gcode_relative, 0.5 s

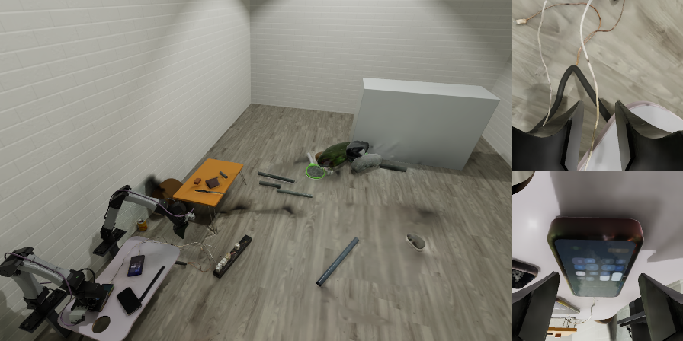R 232 -111 290, -4 12 -99, -97 -25 1, 86. L 454 385 310, 53 5 -85, 52 -81 27, 34. Camera 1237 -589 1611, -23 79 -56, 96 28 0

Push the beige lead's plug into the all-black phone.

T1 G91 G1 X51.6 Y13.7 Z23.4 A0.5 B1.5 C14.8 S87.0
T2 G91 G1 X8.3 Y36.3 Z-29.1 A2.6 B0.9 C15.5 S34.1
